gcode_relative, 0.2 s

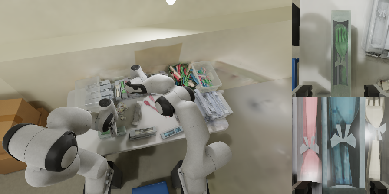R 637 64 37, -1 0 -100, 20 -98 0, 69. L 267 210 130, -8 -1 -100, 98 20 -8, 62. Camera -164 -18 1148, 55 1 -84, -1 -100 -2

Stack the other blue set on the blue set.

T1 G91 G1 X-0.1 Y0.6 Z-0.3 A0.0 B0.0 C0.0 S69.7
T2 G91 G1 X0.0 Y0.1 Z0.5 A0.0 B0.0 C0.0 S62.5
